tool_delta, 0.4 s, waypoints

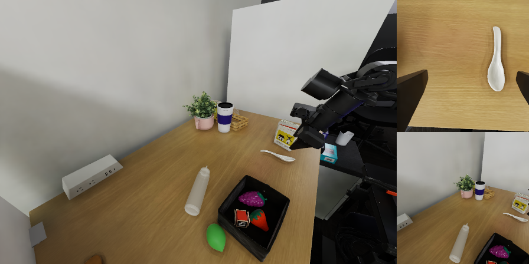R 329 298 394, -32 91 25, 60 0 80, 86. Camera 652, -2 53 85, 100 4 0

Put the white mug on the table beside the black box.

R422328453523506453500
